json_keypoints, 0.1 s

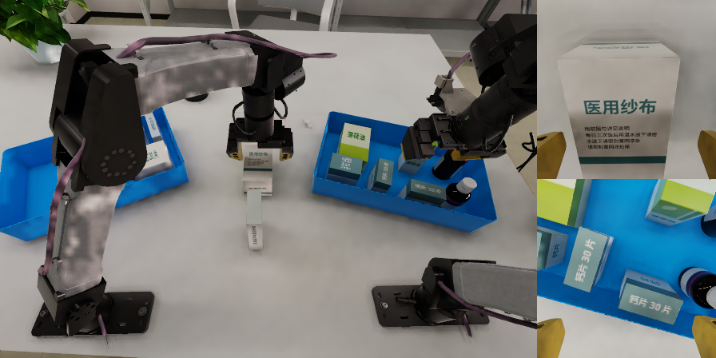R 229 -324 173, 25 0 -97, 0 -100 0, 82. L 310 3 81, 2 -1 -100, -3 -100 1, 87. Camera -82 -1 540, 58 -2 -82, -2 -100 1
{"right": {"points": [198.7, -323.6, 288.6, 229.2, -272.5, 172.6, 228.9, -374.5, 172.4]}, "left": {"points": [307.2, 4.5, 201.2, 307.8, -50.0, 81.7, 311.5, 56.5, 80.7]}}

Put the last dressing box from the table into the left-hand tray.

{"right": {"points": [198.6, -323.6, 288.5, 229.0, -272.3, 172.5, 228.8, -374.7, 172.4]}, "left": {"points": [305.0, 7.2, 180.9, 304.2, -47.3, 61.4, 308.8, 59.6, 60.5]}}
